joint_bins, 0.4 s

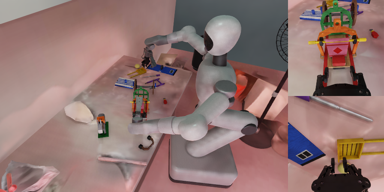R joints 100 56 -128 -56 -12 -34 52, 506 -536 69, 17 -20 -97, 77 64 0, 20. L joints -84 46 117 -68 -70 -15 -55, 476 121 91, 6 -86 -51, -100 -7 0, 55. Camera 349 975 1016, 8 -74 -66, -99 -11 0

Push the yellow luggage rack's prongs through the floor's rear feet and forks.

126 125 128 134 129 126 127 71 128 128 128 128 128 128 128 199
